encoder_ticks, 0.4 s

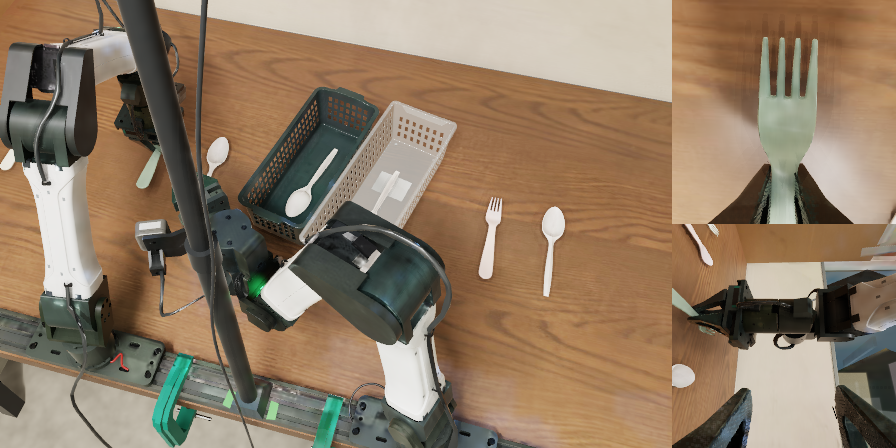R joints 71 103 37 65 22 -90, 220 165 193, 67 74 -1, 0 1 100, 48. L joints 7 118 83 -53 -2 6, 381 309 37, 3 4 -100, 4 -100 -4, 14. Camera -278 -197 977, 52 14 -84, 26 -97 0
2854,3216,2469,2792,2300,1020,48,2125,3392,2991,1445,2029,2113,14

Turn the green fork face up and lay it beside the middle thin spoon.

2854,3216,2469,2792,2300,1020,47,2129,3421,2981,1459,2021,2136,0
